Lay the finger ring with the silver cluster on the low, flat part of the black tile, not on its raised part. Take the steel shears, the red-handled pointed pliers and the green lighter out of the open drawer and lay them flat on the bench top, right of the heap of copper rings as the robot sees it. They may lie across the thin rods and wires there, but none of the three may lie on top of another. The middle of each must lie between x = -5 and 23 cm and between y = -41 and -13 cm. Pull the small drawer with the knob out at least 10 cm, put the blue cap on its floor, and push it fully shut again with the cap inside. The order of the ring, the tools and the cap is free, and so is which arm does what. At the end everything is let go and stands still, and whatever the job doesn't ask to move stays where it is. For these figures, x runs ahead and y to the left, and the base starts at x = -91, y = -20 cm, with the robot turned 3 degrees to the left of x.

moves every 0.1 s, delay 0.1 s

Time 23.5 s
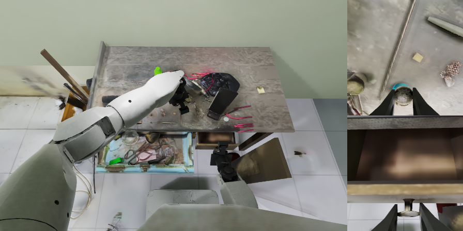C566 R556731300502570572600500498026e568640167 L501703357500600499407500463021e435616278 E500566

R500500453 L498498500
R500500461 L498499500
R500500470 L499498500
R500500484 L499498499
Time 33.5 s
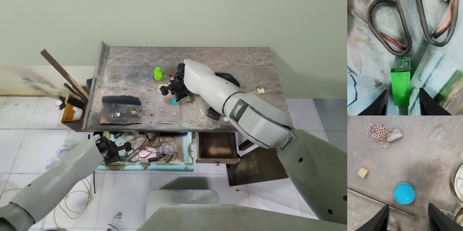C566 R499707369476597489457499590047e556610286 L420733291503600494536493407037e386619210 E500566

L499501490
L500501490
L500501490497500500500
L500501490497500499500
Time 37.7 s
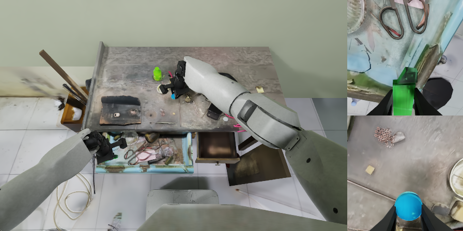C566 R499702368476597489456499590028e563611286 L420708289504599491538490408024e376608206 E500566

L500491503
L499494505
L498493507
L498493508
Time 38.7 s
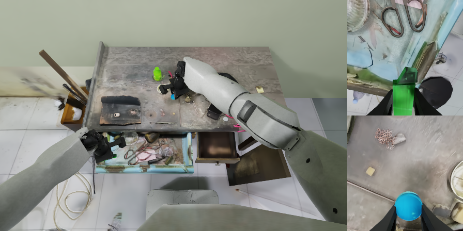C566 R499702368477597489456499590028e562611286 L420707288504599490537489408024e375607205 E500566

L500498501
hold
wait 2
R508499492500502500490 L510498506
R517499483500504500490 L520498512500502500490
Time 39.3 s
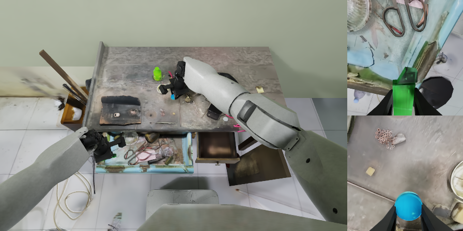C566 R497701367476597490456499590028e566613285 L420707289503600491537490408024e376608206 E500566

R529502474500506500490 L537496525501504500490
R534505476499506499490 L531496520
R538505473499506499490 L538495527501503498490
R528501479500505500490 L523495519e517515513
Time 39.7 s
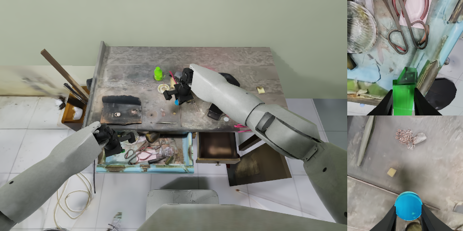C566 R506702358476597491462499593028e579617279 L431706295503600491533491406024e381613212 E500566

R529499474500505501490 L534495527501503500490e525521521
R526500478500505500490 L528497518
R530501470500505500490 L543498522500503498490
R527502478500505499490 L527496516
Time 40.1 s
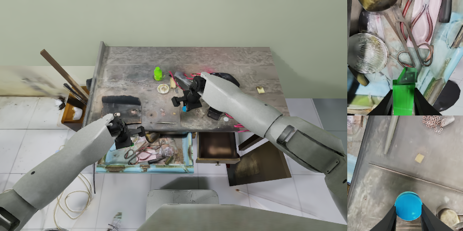C566 R516703347475596493470499595028e596621269 L444706303503600490528490405024e389620220 E500566

R535502470499506499490 L534494527501503500490
R528501479500505499490 L526494520e523514515
R531499469500506501490 L538495528500503499490e533518523
R526501479500505500490 L530497517
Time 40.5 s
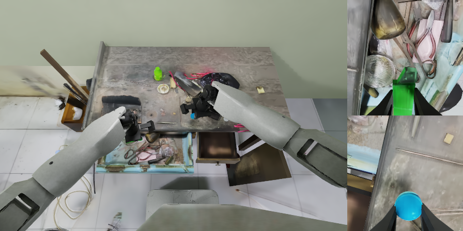C566 R526703338474597495476499597028e607622261 L451705311501600492526492404024e395624227 E500566

R533501467499506500490 L543499520499504498490
R527502478500505499490 L527496516
R533501466500506500490 L534494527501503500490e533511522
R546502459500509499490 L549492534501505500490e545513530
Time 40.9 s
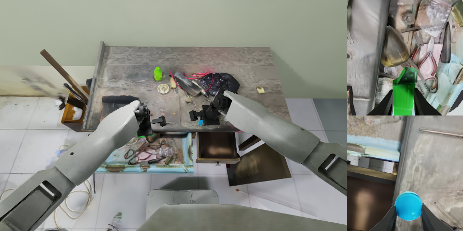C566 R536704329473596497484499599028e619622250 L464705317502599490522490403024e406628235 E500566

R551501448499510500490 L564495539501506499490e555512540
R540505462498506498490 L552493526500504497490
R535516467498505498490 L550491527500504498490
R530519471501507500490 L547495533500505500490
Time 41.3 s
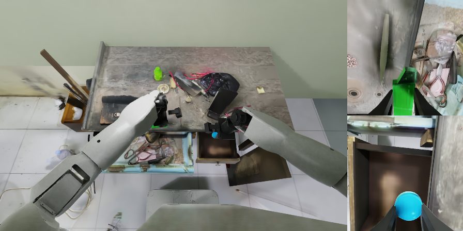C566 R554707312475597500497500600028e633619234 L485704329502600490515490402024e424632248 E500566

R522539476500505501490 L555496539500505500490
R516560479 L567490540501506498490
R506560491 L568489540501507499490e566491537
R493548498e470522498 L565491538501506499490e569486535
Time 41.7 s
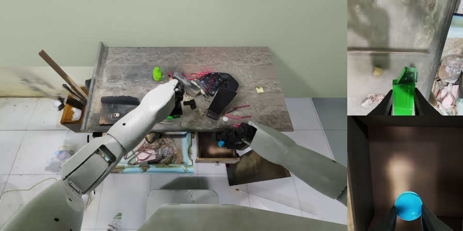C566 R562727305475597500503501600028e632622228 L505703344500600491507491401024e443630261 E500566

R491532502e475516499 L556501533500505499490e565484530
R493521503 L551509529500504499490e564481527
R498512501 L535518518e551484518
R501506503 L522524508499502500490e539488510
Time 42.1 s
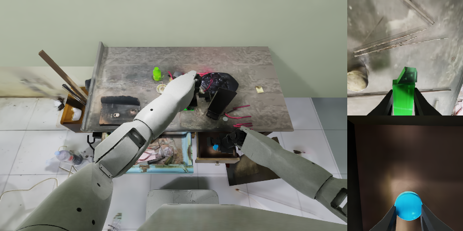C566 R558737305473596500502500600028e624628228 L520708355500600492503492400024e462626270 E500566

R501502503501500499519 L511521500
R500499503501500499519 L502517497
R498498502501500500517 L499510499
R498498502 L500506499
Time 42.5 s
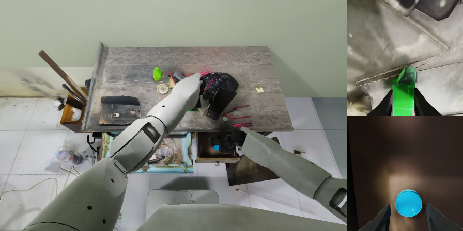C566 R560738306474597501502500600045e624628228 L523715355500600491501491400024e471624272 E500566

R499498502 L502502499500500499521
R499498501 L503501499500500500522
R499498501 L502500499500500500519
R499498501 L502499498
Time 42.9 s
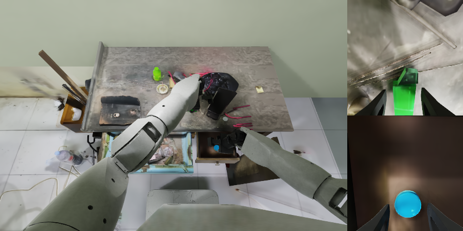C566 R559738306474597501502499600046e623628228 L522716355500600491502491400044e472623273 E500566

R499498501 L502499498
R500498500 L501499498
R500498500 L501499499
R501486500 L501498499
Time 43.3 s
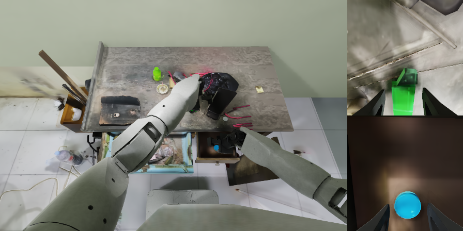C566 R559738306474597501502499600046e624628228 L522716355500600491502491400044e472623272 E500566

R501473500 L501498499
R501454500
R507442502
R506447488502500498500 L499488499502500500500
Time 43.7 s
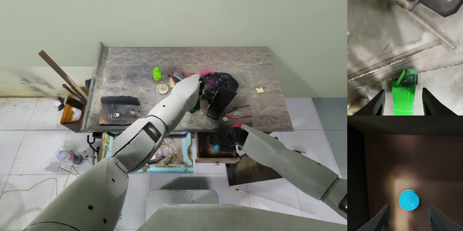C566 R557723306474596501501499600046e630624225 L523716356500600491502491400044e471624272 E500566

R503460474504501496500 L499478499504500500500
R499483447506501492460 L486473492506497499500
R496499428507501490460 L470474485506493499500e443516478
R494511425505501491470 L449489469502490499500e435520466
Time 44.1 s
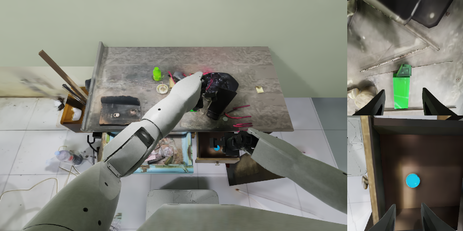C566 R558712296482598512504488599020e638619219 L525706354503600498503498400044e463627268 E500566

R494515433504500491491 L436500461499488498500
R498527464503500491500 L433505455498486497500e441520446
R498537487501501492500e475520485 L435506452498486497500e447518441
R498532505502501494500e472522491 L438505451498486497500e453515437
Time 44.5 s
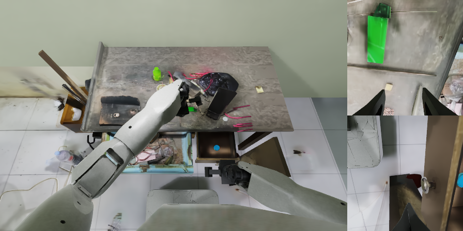C566 R557724274497598517501483599000e637621206 L501704341507600499522497402044e440635251 E500566

R494524501500501497500 L439503449499486496500e457512433
R495513494 L436503447499485496500e460509429
R500504497 L433503445499485496500e464506424
R502499501 L427503442499483496500e466503418
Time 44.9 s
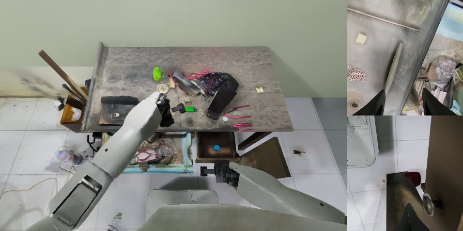C566 R555730275500598518502482598000e630626205 L487704329512599499534495406044e429639235 E500566

R502498501e496501491 L424502439499482496500e471501413
R502498501e494502488 L423507436499482497500e478499411
R500499497 L420512434498481498500e485497411
R495500493 L424531437495482504500e496498426
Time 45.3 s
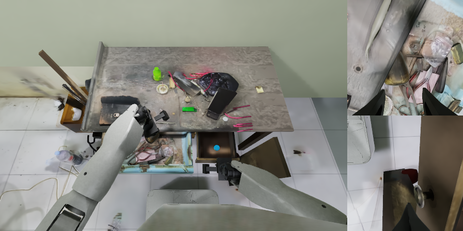C566 R557730277501598519502481598000e629627203 L469705317516599501548493412044e423641216 E500566

R499498500 L429549441492482509500e507500443
R502497504 L447559451491486510500e519504463
R502497503e493503488 L473559464491492508500e528507483
R500498501e492503486 L503539482495498501500
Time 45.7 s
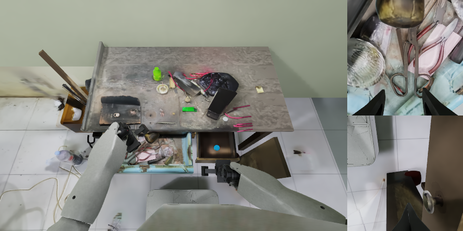C566 R556730276501598518502482598000e629627202 L445722301505600496564494423044e425641200 E500566

R497500495 L510519500
R497500494 L502506506
R503498502 L496500505e510501503
R504497505 L497497503e508500501
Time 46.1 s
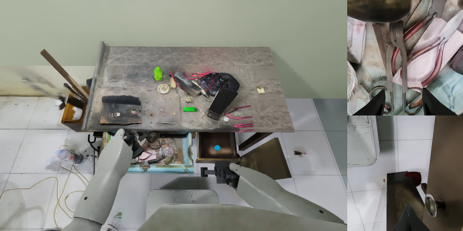C566 R556730274500598517502483598000e627628200 L447730299505600494564492424044e432643199 E500566

R502498503 L502498501
L506499499
R499499499 L503498500
L499498500
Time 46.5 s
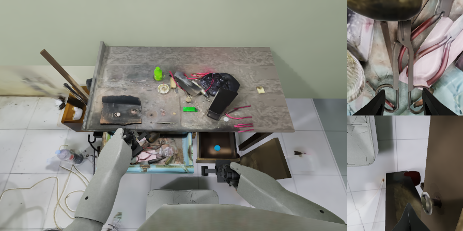C566 R556730275500598518502482598000e627628199 L447730299505600494564492424044e433644200 E500566

R501498501
R501498501
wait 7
R500498508 L502507500
R500498515 L503517499
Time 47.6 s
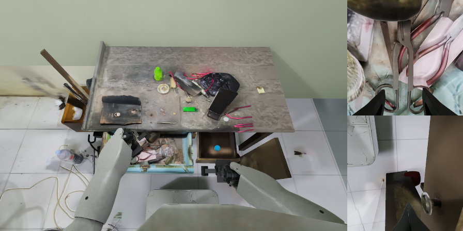C566 R556731275500599517502483599000e626629200 L447731299505600494564492424044e434644200 E500566

R500498521 L503519499
R498496526e489506507 L504515500e524503504
R498497532e486508510 L501509502e524503503
R497498538 L504505502
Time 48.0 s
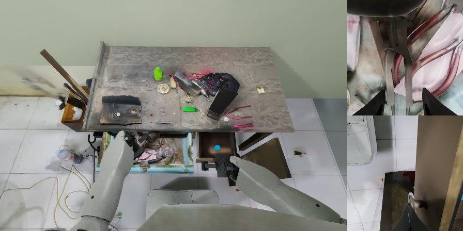C566 R556731282501599515502484599000e624630204 L446738299504600494565493424044e439645201 E500566

R498497547 L508502500499500499460
R500494557503500501500 L500500500500500501460
R500493558503500500500 L500499500500500500472e513500500
R500493556503501500500e481507528 L499499500500500500473e515500500
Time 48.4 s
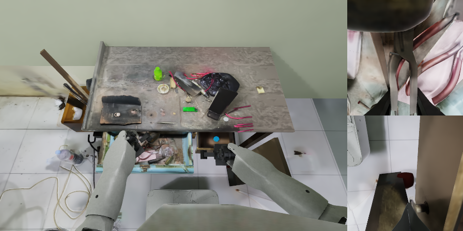C566 R556732296500599514501486599000e619633211 L448738299505600494564492424028e443646201 E500566

R500493548503501500500e482506522 L503499501500500500473
R500494540503500500500 L506500499500501500473
R499494527 L494494499
R498494521 L491490498e509499496
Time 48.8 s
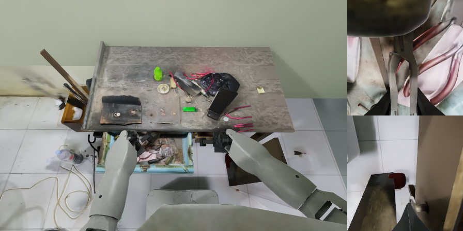C566 R556732311499599515501485599000e613635220 L449738299505600494564492424028e446646201 E500566

R500495518 L487486498e508499494
R499495518 L489483499501499500490
R500494514 L499469498501500497490
R500494510 L498456499502500497490
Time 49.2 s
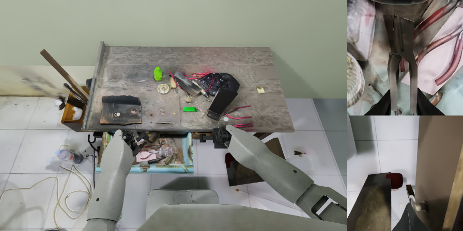C566 R557731314500599515501485599000e612636222 L445733299506600494564492424028e446646199 E500566

R500494497503500500500 L494447500503500498490
R500494485503500500500 L492445500504500499490e496496484
R498484464499500506500 L494454500503500499490e501497488
R500477445492500511500e528487458 L497464500503500499490
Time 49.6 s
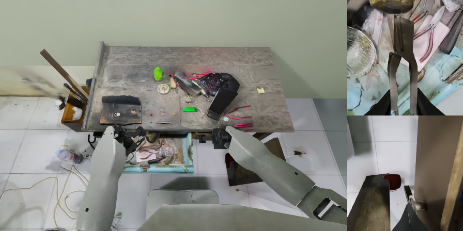C566 R554729312497598517501483598000e614635219 L444713299510599498564492424028e442645193 E500566

R505473443489499513540e532483460 L502482498
R504471450489498515540 L498494498
R503477465492498511540 L496499499
R503482478495499507530 L496499499e513500501
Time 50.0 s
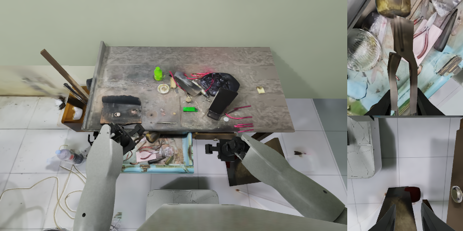C566 R555717291477597503502498600044e625630206 L445706299512599500564492423028e443645191 E500566

R501490489498500504516 L496498499e513500501
R499495496500500502506
R499499497 L503499499
R499498498 L498499500
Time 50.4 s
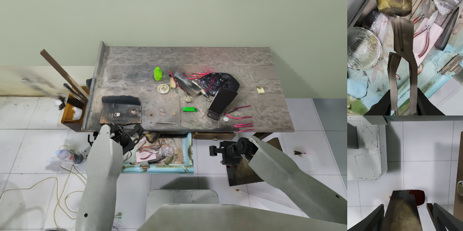C566 R556715289475597501502499600059e628628204 L445706299512599500563492423028e445645191 E500566

R499498498 L497498500
R498498498 L499498500
R499498499
hold
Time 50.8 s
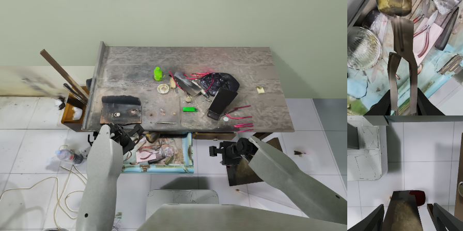C566 R556715289474597501502499600059e628628203 L445706299512599500564492423028e445645192 E500566

hold
L499498500
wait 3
L511498505500502500490
L521497509499505500490
L541496517499509500490
L552494527500511501490
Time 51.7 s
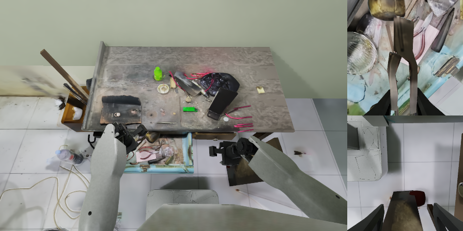C566 R556715289474597501502499600059e628628203 L452707300511599496558491419028e447646195 E500566

L559492532501513501490
L561491532500513501490
L560491532500513501490
L559492533501513501490e527499540
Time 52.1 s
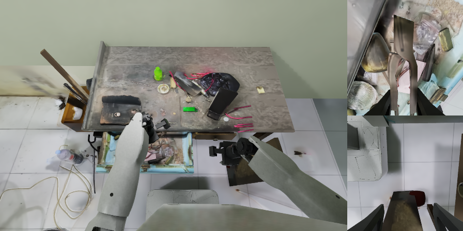C566 R556715289474597501502499600059e628628203 L477706311508599494542491410028e453647208 E500566

L560492533501514501490e529496541
L564492532500514501490
L564491532500514501490
L562490533500513501490
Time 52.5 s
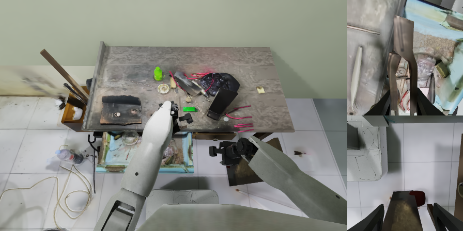C566 R556715289474597501502499600059e628628203 L501705321504600492523491403028e464645223 E500566

L561491533501513501490
L561491532501513501490e522482550
L553498527501511501490e517482546
L543506525501510501490
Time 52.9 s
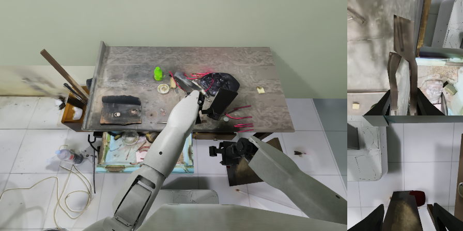C566 R556715289474597501502499600059e628628203 L526704330502600491504491401028e475641239 E500566

L520517520501505501490
L512523509
L505522500e497494512
L501517498e491495511
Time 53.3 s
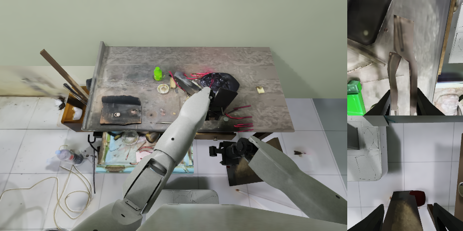C566 R556715289474597501502499600059e628628203 L533713335502600492500492400028e480637247 E500566

L493509503
L491503510
L497499505501500501516
L499499502500500501516e495497505
